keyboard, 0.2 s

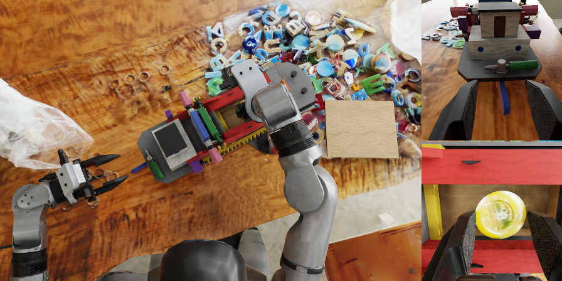R 82 757 248, -14 95 27, 88 0 47, 44. L -184 741 116, 89 21 41, 41 2 -91, 40. Camera 846, 0 97 23, 100 0 0

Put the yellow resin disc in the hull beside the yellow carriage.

R> a1 f4 x44
